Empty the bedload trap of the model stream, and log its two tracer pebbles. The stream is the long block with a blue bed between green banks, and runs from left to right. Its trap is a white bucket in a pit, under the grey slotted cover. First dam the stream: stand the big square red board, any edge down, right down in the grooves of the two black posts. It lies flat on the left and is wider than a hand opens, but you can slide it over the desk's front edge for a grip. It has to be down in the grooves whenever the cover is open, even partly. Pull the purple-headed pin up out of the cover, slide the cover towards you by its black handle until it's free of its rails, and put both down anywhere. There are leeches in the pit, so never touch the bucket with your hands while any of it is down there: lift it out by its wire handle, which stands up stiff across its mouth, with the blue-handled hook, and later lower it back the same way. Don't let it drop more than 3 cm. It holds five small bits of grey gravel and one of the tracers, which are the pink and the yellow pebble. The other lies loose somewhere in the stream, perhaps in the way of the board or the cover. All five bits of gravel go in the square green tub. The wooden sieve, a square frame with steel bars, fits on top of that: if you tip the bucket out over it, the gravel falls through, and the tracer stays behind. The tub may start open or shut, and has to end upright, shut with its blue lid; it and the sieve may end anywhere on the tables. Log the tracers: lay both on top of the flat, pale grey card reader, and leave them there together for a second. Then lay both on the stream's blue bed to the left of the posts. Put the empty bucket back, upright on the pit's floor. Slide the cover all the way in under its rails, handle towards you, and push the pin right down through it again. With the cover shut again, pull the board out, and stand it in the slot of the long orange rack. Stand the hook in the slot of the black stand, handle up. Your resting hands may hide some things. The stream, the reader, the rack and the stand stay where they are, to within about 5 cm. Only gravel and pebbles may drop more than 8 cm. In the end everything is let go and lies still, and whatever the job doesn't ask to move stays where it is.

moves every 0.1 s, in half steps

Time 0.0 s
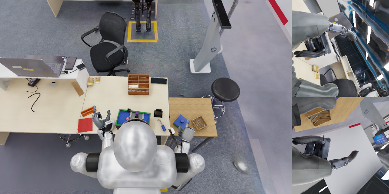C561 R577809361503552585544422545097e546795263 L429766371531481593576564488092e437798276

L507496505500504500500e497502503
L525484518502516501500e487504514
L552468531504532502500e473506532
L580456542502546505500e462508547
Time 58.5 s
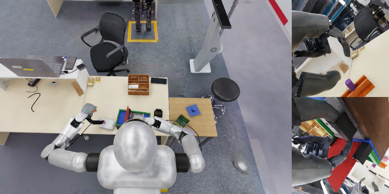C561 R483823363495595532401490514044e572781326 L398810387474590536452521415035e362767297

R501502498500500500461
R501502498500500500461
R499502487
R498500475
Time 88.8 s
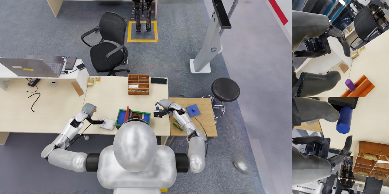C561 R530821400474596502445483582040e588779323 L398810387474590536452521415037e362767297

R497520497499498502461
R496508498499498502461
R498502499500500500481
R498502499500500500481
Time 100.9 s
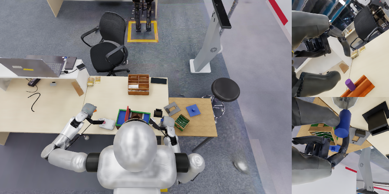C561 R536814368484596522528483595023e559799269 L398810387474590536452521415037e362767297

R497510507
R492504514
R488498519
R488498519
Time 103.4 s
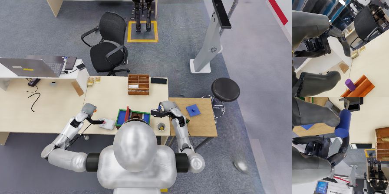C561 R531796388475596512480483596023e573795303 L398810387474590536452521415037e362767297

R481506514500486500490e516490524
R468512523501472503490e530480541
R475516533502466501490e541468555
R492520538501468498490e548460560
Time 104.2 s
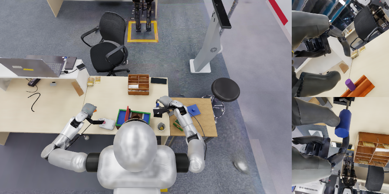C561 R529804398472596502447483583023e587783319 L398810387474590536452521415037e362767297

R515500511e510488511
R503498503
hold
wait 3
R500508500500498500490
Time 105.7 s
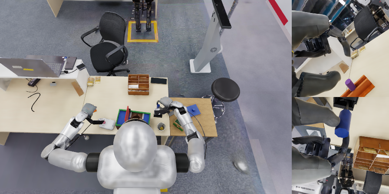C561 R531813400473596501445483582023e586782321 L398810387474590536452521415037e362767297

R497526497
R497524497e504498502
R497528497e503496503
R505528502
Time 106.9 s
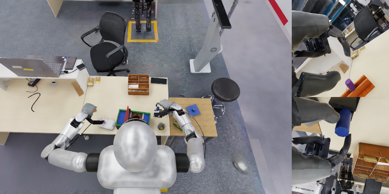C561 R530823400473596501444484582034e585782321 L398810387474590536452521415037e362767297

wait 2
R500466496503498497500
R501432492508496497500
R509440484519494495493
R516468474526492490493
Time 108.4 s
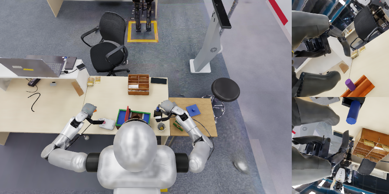C561 R533811392484595526435470570024e598782312 L398810387474590536452521415037e362767297

R532558462520498480500e536500463
R543576436524492476500e548496449
R546582411524486476500e556490442
R543576397521482481500e557484440
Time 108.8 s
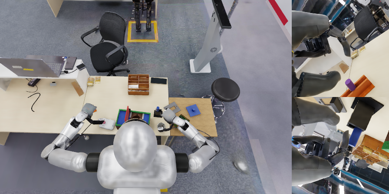C561 R540824378495590543425468558024e607781303 L398810387474590536452521415037e362767297

R535562391517480486500e551480444
R526546400510482491500e542480455
R516526433504488495500e525486472
R510512472e512492488
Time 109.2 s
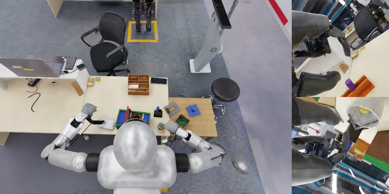C561 R544832362495587549418468548024e614778296 L398810387474590536452521415037e362767297

R505502493
hold
hold
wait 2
R499512497499496502500
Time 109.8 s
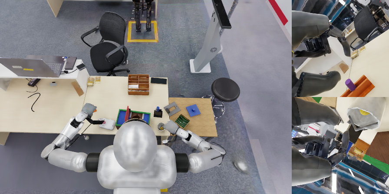C561 R544832361495587549418469548024e614777295 L398810387474590536452521415037e362767297

R498524495499492502500
R497524497500494500500
R497522501
R497526501
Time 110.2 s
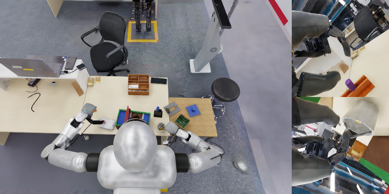C561 R544837361493587549416468545024e612779296 L398810387474590536452521415037e362767297

R498524499
R496524498
R498528499
R496524498e490504513
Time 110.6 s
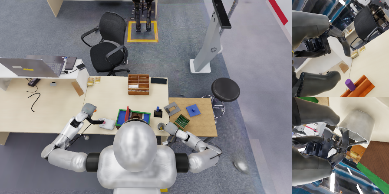C561 R545842361493587549416468545024e610781297 L398810387474590536452521415037e362767297

R496512498498498499478e495500511
R499500506501500498478
R500500504
hold
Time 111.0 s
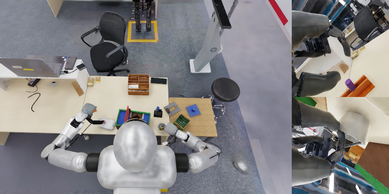C561 R544843360493587548416468544001e609781298 L398810387474590536452521415037e362767297

hold
R504472500500502500500
R509442500497504501500
R536426498493514501500
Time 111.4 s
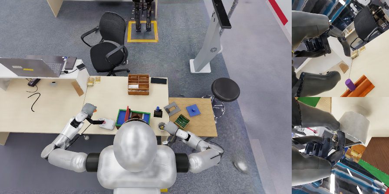C561 R545836360493588547418469548001e614777296 L398810387474590536452521415037e362767297

R559426495489522500500
R576426492486528498500
R581426490481530498500
R552456492490518498500
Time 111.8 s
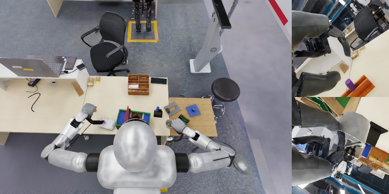C561 R558821359501593538429474565001e625766291 L398810387474590536452521415037e362767297

R521488496
R503502497
hold
hold
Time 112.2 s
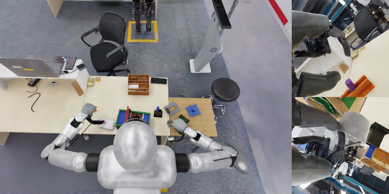C561 R559821359502593537429475566001e626764290 L398810387474590536452521415037e362767297

hold
hold
hold
hold
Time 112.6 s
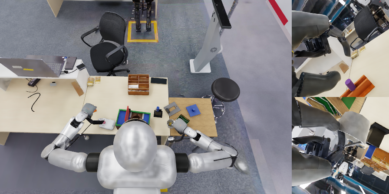C561 R559820359502593537429475566001e626764290 L398810387474590536452521415037e362767297

hold
hold
hold
hold
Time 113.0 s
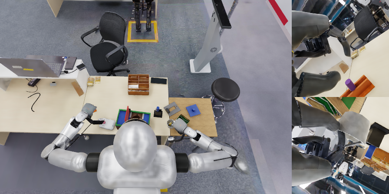C561 R559821359502593537429475566001e626764290 L398810387474590536452521415037e362767297

hold
hold
R512498497498504499500
R524496495497508501500
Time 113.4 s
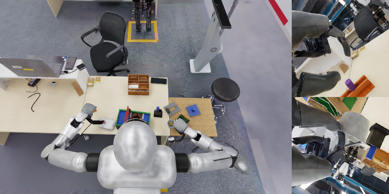C561 R560821359503593537430476567001e626764290 L398810387474590536452521415037e362767297

R528496497497510501500
R529496498497510501500
R528496495497510501500
R530496496497510501500
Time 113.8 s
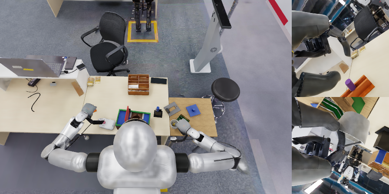C561 R567820358505594535436476573001e629760288 L398810387474590536452521415037e362767297

R528496495497510501500
R519496497498506499500
R519496497497506501500
R525496498497510501500
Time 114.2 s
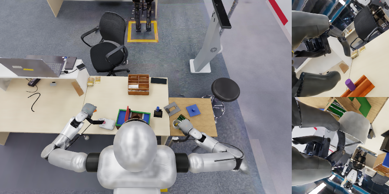C561 R571819357506594533440477577001e630757286 L398810387474590536452521415038e362767297

R529496498497512501500
R528496495497510501500
R528496495497510501500
R528496495497510501500
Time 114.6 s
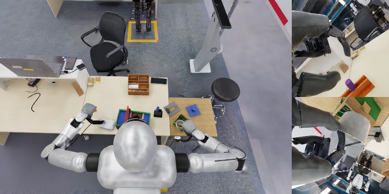C561 R577819356508595530447478582001e632754285 L398810387474590536452521415038e362767297

R528496497497510501500
R518496499498506499500
R505494502487512505500
R498492505477518512500
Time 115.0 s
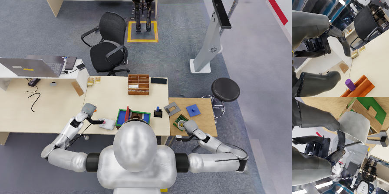C561 R580819356507597522454484588001e633752284 L398810387474590536452521415038e362767297

R493488512475520511500
R490488513475520513500
R485486515476518516500
R486488516475520513500
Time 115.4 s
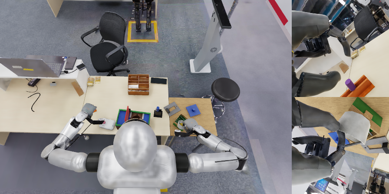C561 R579818357500600500470500595001e632752286 L398810387474590536452521415038e362767297

R485486515475520513500
R485486515474518515500
R486488516476518516500
R490490518478520516500
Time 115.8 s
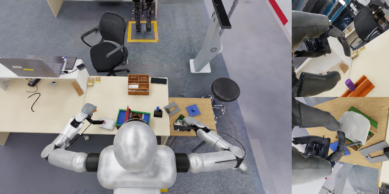C561 R577816359488597481483517597001e631755289 L398810387474590536452521415038e362767297

R492494518479520519500
R496496520480520522500
R496498518480520522500
R496498518480520522500
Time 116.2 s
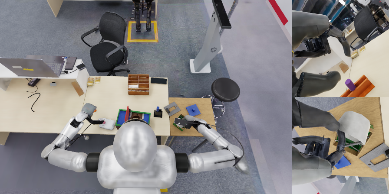C561 R576816362470590468494531595001e629757292 L398810387474590536452521415038e362767297

R496498518480520522500
R496498518480520522500
R499498517481518522500
R500498515484518521500
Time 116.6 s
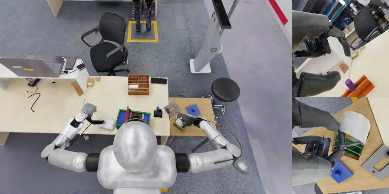C561 R576816365451578461502545589001e628760294 L398810387474590536452521415038e362767297

R503498514486518522500
R503498512488516523500
R503498512488514523500
R502498510488514523500
